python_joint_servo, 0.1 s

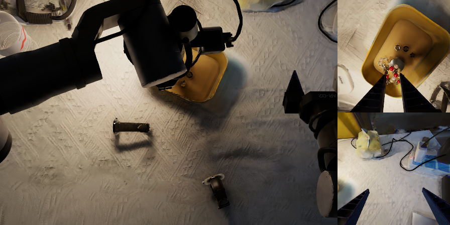R joints 2 -9 1 -120 -13 56 -95, 439 -223 91, 81 11 -58, 14 -99 0, 103. L joints -66 34 -62 -81 58 76 102, 435 69 59, 17 -10 -98, -95 -29 -13, 29. Camera 184 28 1011, 16 2 -99, 14 -99 0
right.servo_j([0.037, -0.149, 0.012, -2.100, -0.223, 0.982, -1.652])
right.gripper.move(0.103)
left.servo_j([-1.157, 0.596, -1.086, -1.422, 1.017, 1.330, 1.781])
left.gripper.move(0.029)

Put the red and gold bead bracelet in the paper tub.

left.servo_j([-1.150, 0.581, -1.093, -1.375, 1.012, 1.302, 1.806])
left.gripper.move(0.000)
